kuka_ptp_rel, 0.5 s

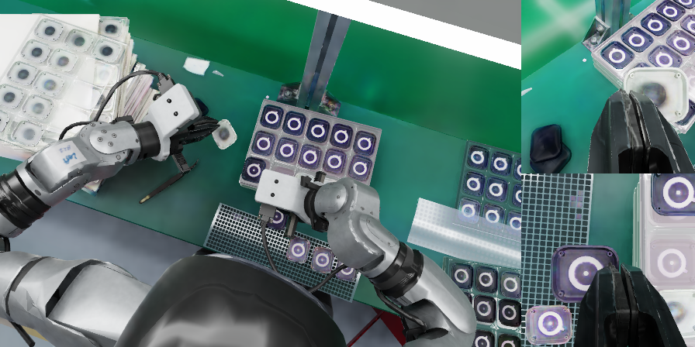R joints -53 -26 55 -22 3 66 56, 201 29 65, -9 47 -88, 99 17 -1, 2. L joints 20 77 18 -35 -65 30 -11, 256 174 143, 66 -50 -56, -59 -81 2, 1. Camera 102 20 720, 20 9 -98, 43 -90 0

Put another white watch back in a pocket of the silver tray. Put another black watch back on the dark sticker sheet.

R: PTP_REL {A1 1.88, A2 -0.92, A3 0.50, A4 -2.31, A5 -0.39, A6 0.52, A7 -0.96}
R: GRIP(0.0)
L: PTP_REL {A1 -10.61, A2 -1.61, A3 -14.08, A4 1.28, A5 5.35, A6 -1.95, A7 -0.13}
L: GRIP(0.0)
